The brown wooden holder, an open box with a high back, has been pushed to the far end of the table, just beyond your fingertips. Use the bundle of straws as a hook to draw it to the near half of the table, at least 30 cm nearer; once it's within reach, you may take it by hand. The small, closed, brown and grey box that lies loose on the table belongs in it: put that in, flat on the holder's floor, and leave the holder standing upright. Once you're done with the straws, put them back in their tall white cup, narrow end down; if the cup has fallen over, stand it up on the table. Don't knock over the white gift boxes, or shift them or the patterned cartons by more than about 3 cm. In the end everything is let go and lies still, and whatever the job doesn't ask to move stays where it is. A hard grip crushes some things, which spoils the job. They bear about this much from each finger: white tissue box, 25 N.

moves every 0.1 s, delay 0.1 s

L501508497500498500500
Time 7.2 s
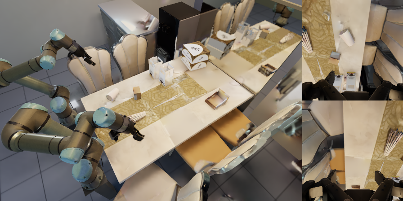C552 R482703354540588526445501583088 L387700500543587526447500585088

L502516495499496501500
L504530490499493501500
L506539488498490501500
L508554483498487501500
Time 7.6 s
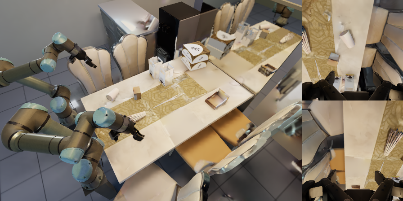C552 R482703354540588526445501583088 L387707497540587528442501581088

L509562480498484502500
L510571477499483502500
L511573477499482502500
L511574477499481501500
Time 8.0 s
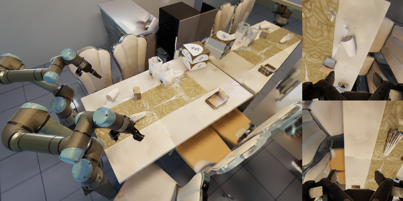C552 R482703354540588526445501583088 L391730490532589533427501568088

L511573477499481501500
L511572481499483501500
L511570487500486501500
L510559499500491501500
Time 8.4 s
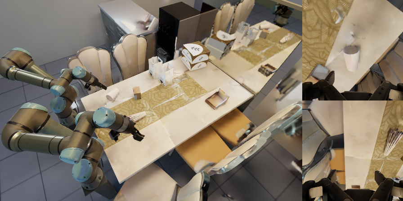C552 R482703354540588526445501583088 L395757482523590538413500550088

L509549507500495500500
L506533511
L504524509
L502511505
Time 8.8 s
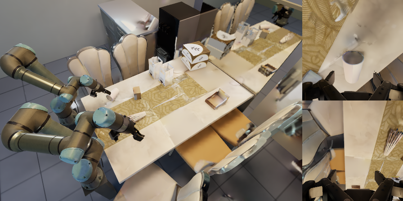C552 R482703354540588526445501583088 L398773484520590540410501544088

L500505502
hold
hold
hold
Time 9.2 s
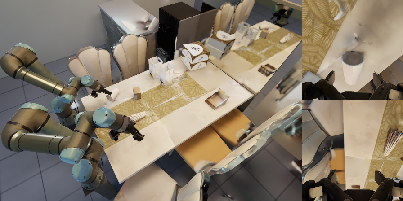C552 R482703354540588526445501583088 L398775485520590540410500544088

hold
L502510504
L505519509500501500500
L508533516
L510540519
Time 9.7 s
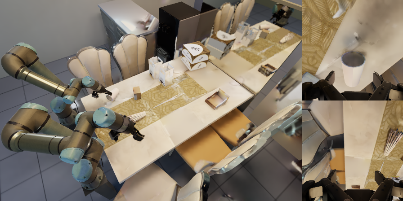C552 R482703354540588526445501583088 L400779487520590540411501545088

L509541519
L508536516
L506527512
L504522509
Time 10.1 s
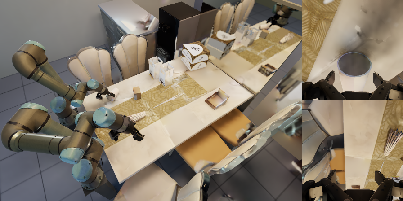C552 R482703354540588526445501583087 L403793493520590540411501545088

L502511505500501500472
L500505502500501501472
L500500500500501500473
L500500500500500500484
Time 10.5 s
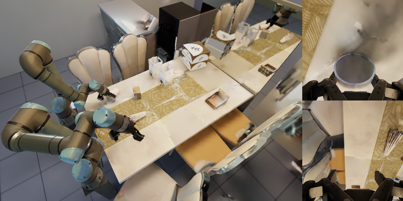C552 R482703354540588526445501583087 L404797495520590539411500546076

L500500500500500500484
L500500500500500500484
hold
hold
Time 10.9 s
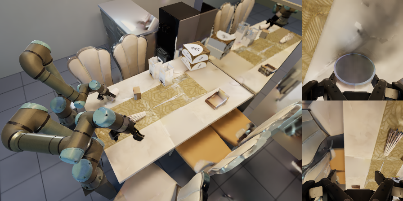C552 R482703354540588526445501583087 L404797495520590539411500546076

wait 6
L500492500499498499490
L500484500498497497490
L502473500494492492490
L502469501490489488490
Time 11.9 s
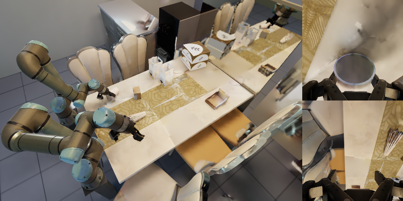C552 R482703354540588526445501583087 L404794494522590538410503543076

L503470501483482484490
L503474502479479481490
L504477502477476479490
L503477502477476479490
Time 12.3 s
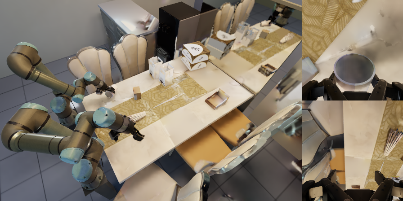C552 R482703354540588526445501583087 L404784495533591525406529519076

L503479502475475480490
L502482502474476481490
L502487503472476482490
L502490502471477484490
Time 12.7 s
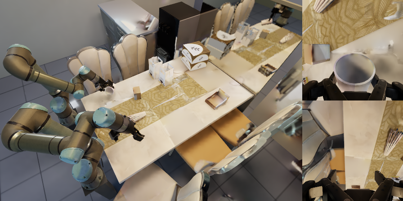C552 R482703354540588526445501583087 L406777495551586509417551478076

L502496502468478486490
L502499502468480488490
L503503503467481489490
L503504502466482490490
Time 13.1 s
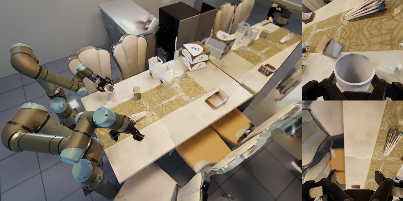C552 R482703354540588526445501583087 L406775495565576493438547437076

L503506502465483491490
L502507502465483491490
L502507503470485492490
L502506502474487493490
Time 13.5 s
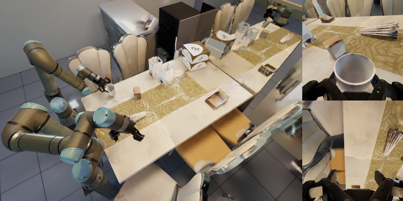C552 R482703354540588526445501583087 L407777496576561478459519411076

L502503502482492495490
L501503501487494497490
L501501501495497499490
hold
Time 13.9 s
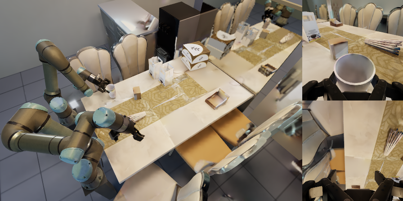C552 R482703354540588526445501583087 L408778497582551474469501405076

hold
hold
hold
L500505500
L500510500
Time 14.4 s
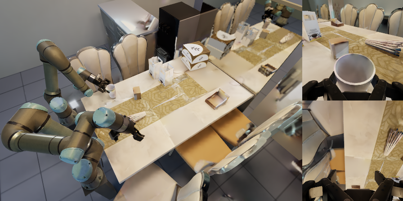C552 R482703354540588526445501583087 L408778497582551474470500405076

L500514500
L500513500
L500508500500500501514
L500503500500500501511
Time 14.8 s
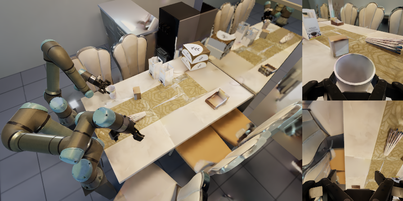C552 R482703354540588526445501583087 L408782497582551474470500405076

L501500500500500500511
L501500500500500500507
hold
hold
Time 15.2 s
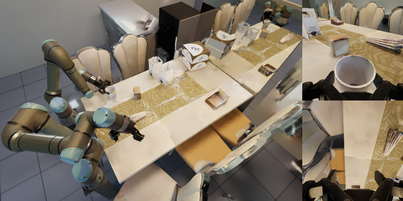C552 R482703354540588526445501583087 L408783497582551474470500405087

hold
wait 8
L492496503
L485491505
R497503503498496498500 L472482509
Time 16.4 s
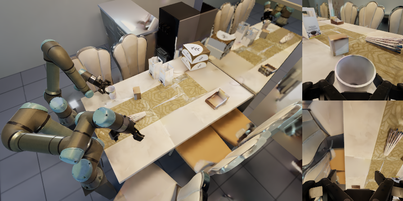C552 R482703354540588526445501583087 L407782497582551474470500405087

R494506506496492497500 L465478510
R488513511493485494500 L460473512503501500500
R484516514490480492500 L461471512505502500500
R478523519487472488500 L465465513514506502500
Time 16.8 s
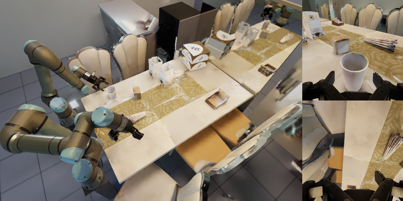C552 R479706357541587525435509576087 L395774501582552474469501405087

R474526523484468486500 L469461515521509504500
R470531527481463484500 L470453516531514506500
R468531529479461484500 L468449518534516507500
R467533529478459483500 L465444519537520508500
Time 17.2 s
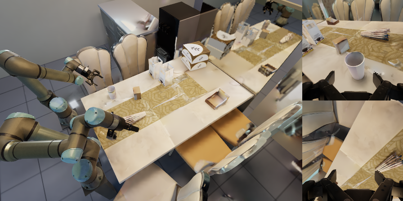C552 R470715365546585526415535539087 L383760506575563480457525413087

R467533529478459483500 L464443520537521509500
R467534529477460482500 L463442520536523511500
R466533530476460482500 L463441520535524513500
R466534530475461482500 L463441520533525515500
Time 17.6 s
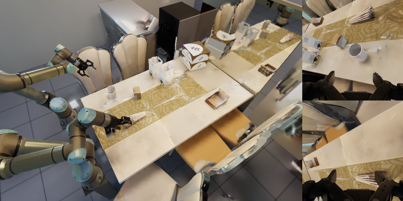C552 R458728376551582527420557481087 L370740514563578494432551447087

R467534530475461483500 L463441520531526515500
R467535530474462483500 L463442520529528517500
R467534529474462482500 L463442520528529518500
R467535529473463482500 L464443519526529519500
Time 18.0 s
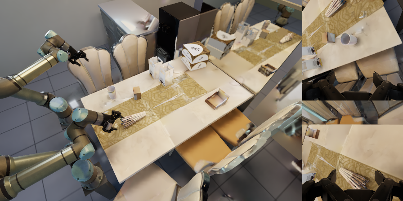C552 R445740387556578528456556430087 L356719521546588508412547495087

R467534529472463482500 L465444518523528520500
R467534530471464482500 L468450516519526519500
R467534530471464482500 L472456515516523518500
R468534528472466482500 L478466512512518514500
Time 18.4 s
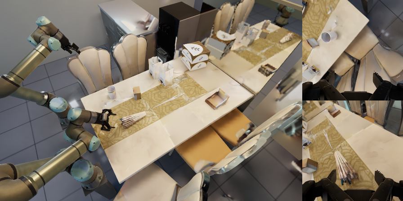C552 R434752398561574528506531405087 L343699528529593521409520537087

R469532527472468483500 L482471510510515512500
R478531524477473485500 L488481506507510508500
R487531523480478488500 L491486504505508506500
R505533520488486492500 L496494501502503502500
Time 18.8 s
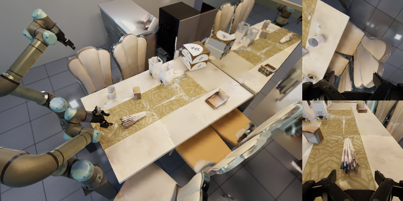C552 R424763407565571529546494411087 L337689532520594528416502554087

R516535518492491495500 L498497500
R521527512497497498500
R516521508
R508509503
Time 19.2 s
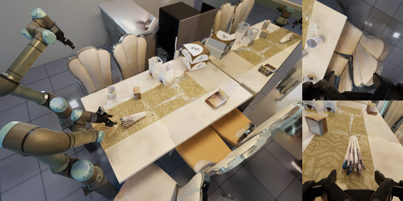C552 R428774413566569529554483418087 L337688532519594529417500556087

R504504502
hold
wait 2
R506505504
R512509507
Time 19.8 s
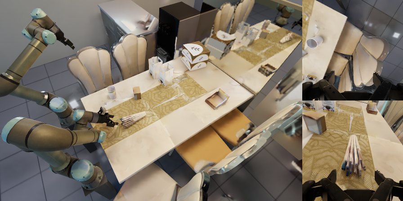C552 R430776414566569529554483418087 L336688532519594529417500555087

R521518511500501500500
R526523513
R529528514
R529529513
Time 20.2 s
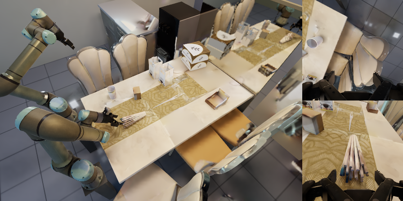C552 R438782418566569528553483417087 L336688532519594529417500555087

R524526511
R520522509
R515516506
R512513505
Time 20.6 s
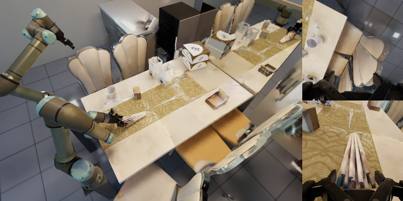C552 R446791422566569528553483417087 L336688532519594529417500555087

R507507503500501500477
R503503502500501500477
R500500500500501500478
R499500500500500501483
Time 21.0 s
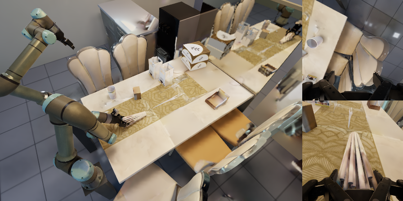C552 R449794423567569528552483417082 L336688532519594529417500555087

R499500500500500501484
R500500500500500500484
hold
hold
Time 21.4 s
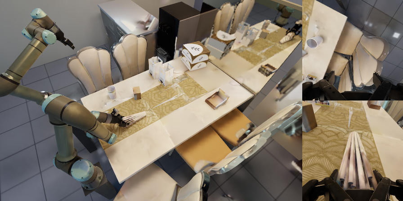C552 R449794423566569528552483417081 L336688532519594529417500555087

hold
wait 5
R500491500
R500482500
R502464500
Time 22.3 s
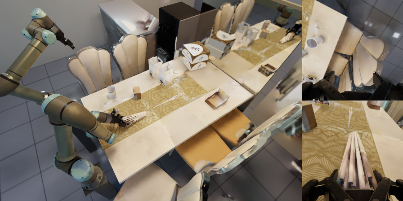C552 R448792423566570527552483417081 L336688532519594529417500555087

R504454501
R518453503498497498490
R530462504495495497490
R551475505491493495490
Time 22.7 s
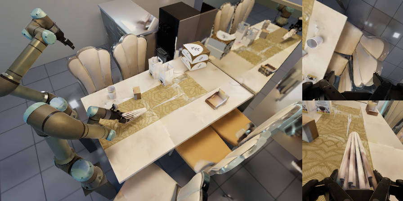C552 R452778423566569528554481418081 L336688532519594529417500555087

R562482506489492494490
R575488507487490493490
R578488508486490492490
R580488509486490492490
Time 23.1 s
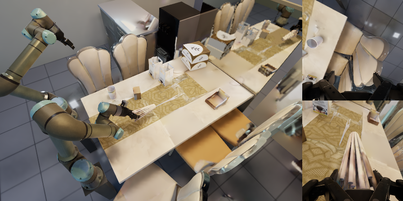C552 R475771425569568525560466428081 L336688532519594529417500555087

R579488509485490492490
R580488508485489493490
R580488508485490493490
R580488507485490494490
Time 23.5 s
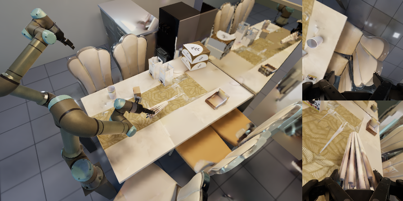C552 R504766428572566522565448445081 L336688532519594529417500555087

R579489508485490494490
R579489507485490494490
R580489508485490493490
R580488508484491493490
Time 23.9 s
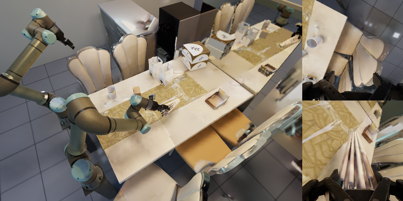C552 R533762431575564519566434464081 L336688532519594529417500555087

R580489508484491494490
R579489508484491494490
R579489507484491494490
R579489508484491494490
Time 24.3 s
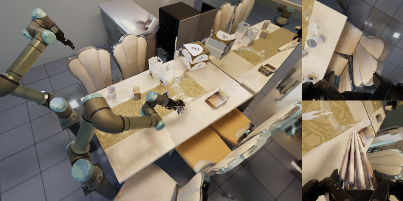C552 R562757434578561515563424486081 L336688532519594529417500555087

R580489507484491495490
R580489507483491495490
R580489507483491495490
R575497511485492495490
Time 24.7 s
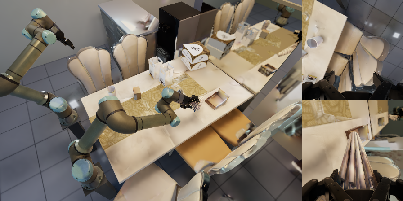C552 R591753437580559512558419510080 L336688532519594529417500555087

R572504514488494496490
R557515518493496498490
R546519518496498499490
R528520514
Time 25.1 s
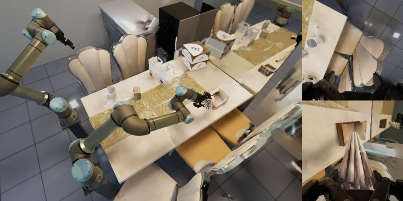C552 R615754443582557510553419525080 L336688532519594529417500555087

R520514511
R508508505
R504504502
R499502500
